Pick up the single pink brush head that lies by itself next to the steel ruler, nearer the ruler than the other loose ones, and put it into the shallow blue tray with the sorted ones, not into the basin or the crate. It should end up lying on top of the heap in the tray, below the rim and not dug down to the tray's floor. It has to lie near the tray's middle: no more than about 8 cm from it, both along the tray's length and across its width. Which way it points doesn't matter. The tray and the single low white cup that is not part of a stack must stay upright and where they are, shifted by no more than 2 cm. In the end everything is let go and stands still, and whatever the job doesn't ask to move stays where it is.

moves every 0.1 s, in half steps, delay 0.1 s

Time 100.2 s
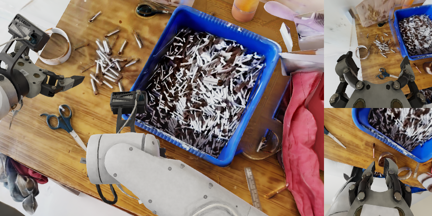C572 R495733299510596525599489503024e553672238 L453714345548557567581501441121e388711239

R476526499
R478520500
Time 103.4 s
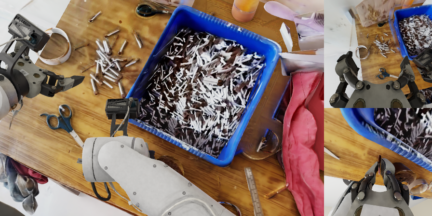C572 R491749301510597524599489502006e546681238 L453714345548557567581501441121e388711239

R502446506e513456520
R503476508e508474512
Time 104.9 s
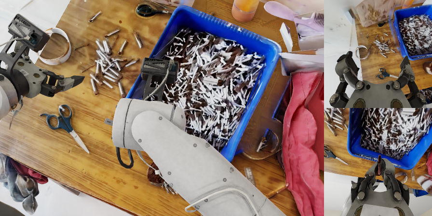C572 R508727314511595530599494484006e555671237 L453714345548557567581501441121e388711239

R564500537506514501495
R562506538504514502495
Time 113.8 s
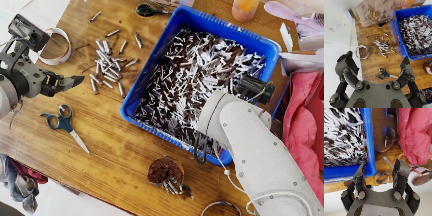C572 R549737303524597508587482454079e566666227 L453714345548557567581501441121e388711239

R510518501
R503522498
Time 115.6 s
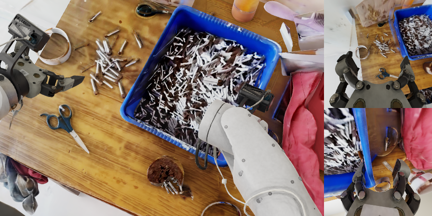C572 R551747302526596508586481453080e565667227 L453714345548557567581501441121e388711239

R500508500e497494507
R499508503e496494509
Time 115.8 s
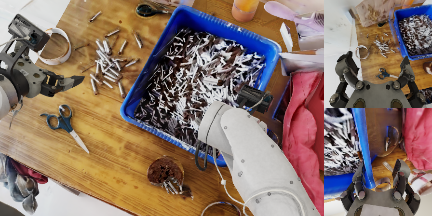C572 R551748302526596508586481454080e565668227 L453714345548557567581501441121e388711239

hold
hold
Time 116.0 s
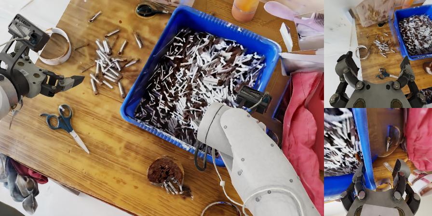C572 R551749302526596508586481454080e565667228 L453714345548557567581501441121e388711239

hold
hold
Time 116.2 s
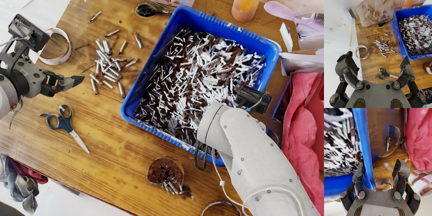C572 R551749302526596508586480454080e564667228 L453714345548557567581501441121e388711239

R495498503
R489500505
R487500506
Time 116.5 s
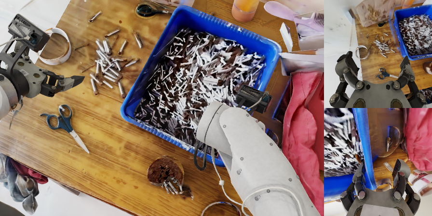C572 R550749303527596508586480454080e564668228 L453714345548557567581501441121e388711239

R484502505
R488502503
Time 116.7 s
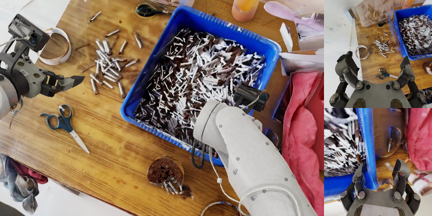C572 R549749304527596508586480454080e563669228 L453714345548557567581501441121e388711239

R488500503
R488500503
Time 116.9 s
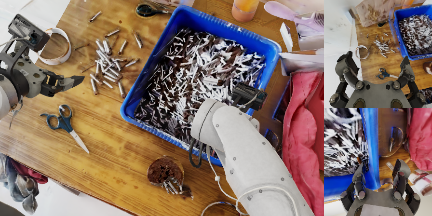C572 R548748304527596508586480454080e562670229 L453714345548557567581501441121e388711239

R488500503
R491502501
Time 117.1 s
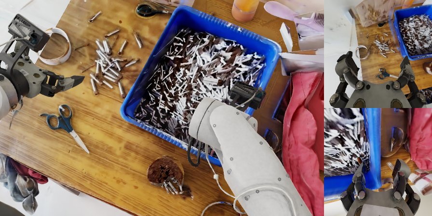C572 R547748304527596508586480454080e562671229 L453714345548557567581501441121e388711239

R497502499
hold
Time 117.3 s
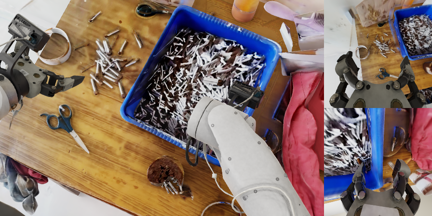C572 R547748305526596508586480454080e561672229 L453714345548557567581501441121e388711239

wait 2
R497504492498500504500
R495506484496500509500
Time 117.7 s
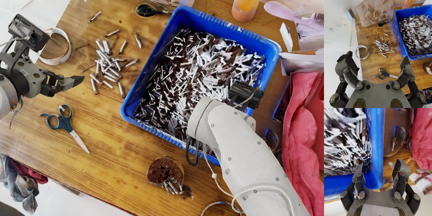C572 R546748304526596508586480454080e561672229 L453714345548557567581501441121e388711239

R491508482496498512500
R493508485498498511500
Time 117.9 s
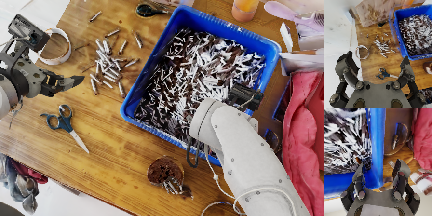C572 R546749303522597507588484455080e562673227 L453714345548557567581501441121e388711239

R495506492500500507500
R496504498499500503510
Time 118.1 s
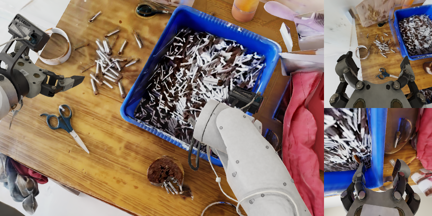C572 R545750302519598506588486455080e562673227 L453714345548557567581501441121e388711239

R494504499500500500510e502488506
R489502502500500500507e501484509
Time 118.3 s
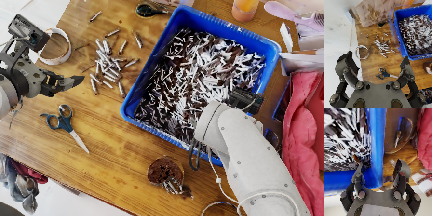C572 R545750302518598506588486454086e563673226 L453714345548557567581501441121e388711239

R489500505
R487498506
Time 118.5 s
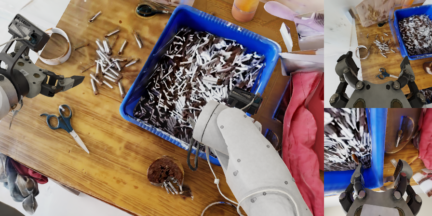C572 R544750302519598506588486454089e563672227 L453714345548557567581501441121e388711239

R490500504
R496500500
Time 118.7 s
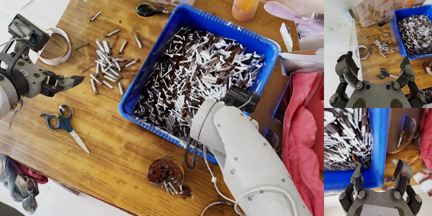C572 R543750303519598507588486455090e562671228 L453714345548557567581501441121e388711239

hold
hold
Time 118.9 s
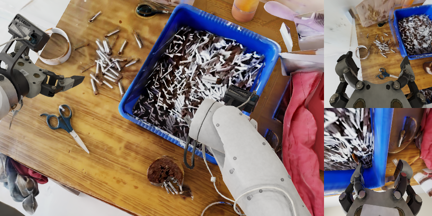C572 R542750303519598507588486455090e562671228 L453714345548557567581501441121e388711239

hold
R502494499
R503488498
R507464503504498502500
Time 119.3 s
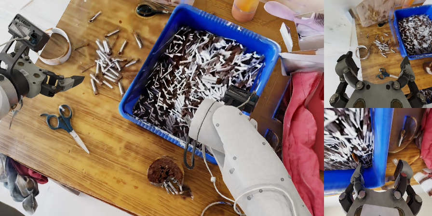C572 R542749302519598506588486455090e562671228 L453714345548557567581501441121e388711239

R510442508508498502500
R508426516514496503494
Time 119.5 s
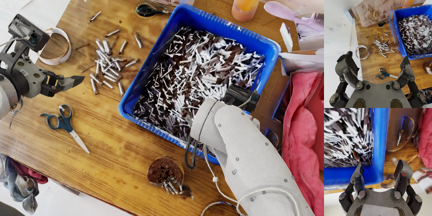C572 R543744303518598508589488456090e564669227 L453714345548557567581501441121e388711239

R501420521515496505494
R480444525513496506464e512470500
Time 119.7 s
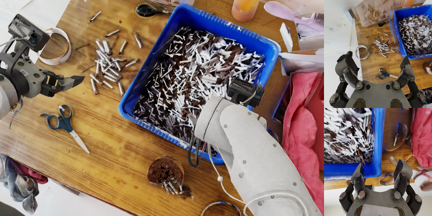C572 R543737304516598513590492457086e566666226 L453714345548557567581501441121e388711239

R462466529512496504467e498484511
R471486518507496500478
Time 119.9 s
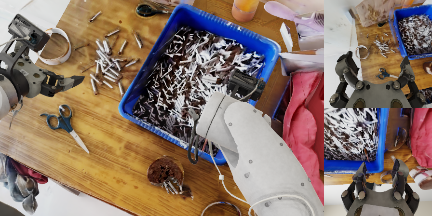C572 R540734306514598517590495457066e567664226 L453714345548557567581501441121e388711239

R473498517504496500463
R472508516503498501467
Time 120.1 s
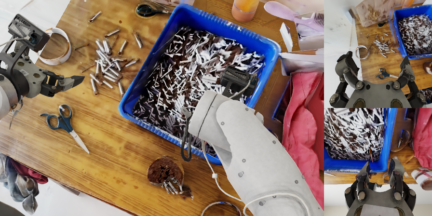C572 R538733309514597519591495458042e565666227 L453714345548557567581501441121e388711239

R466510514502500503479
R471510511502500503495
